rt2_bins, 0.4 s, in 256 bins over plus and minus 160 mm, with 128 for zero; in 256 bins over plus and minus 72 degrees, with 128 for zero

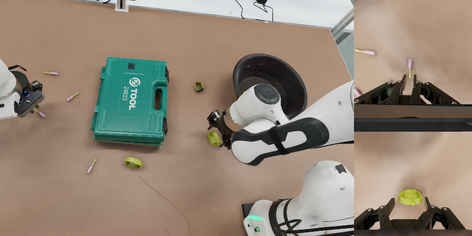R 303 -337 37, -1 0 -100, -88 -48 1, 78. L 412 336 22, 0 0 -100, -83 56 0, 23. Camera -1 -2 851, 42 -20 -89, -6 -98 20

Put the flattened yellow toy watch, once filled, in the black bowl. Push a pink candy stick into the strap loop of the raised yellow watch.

0 128 127 120 127 128 128 148 128 128 125 128 128 127 255
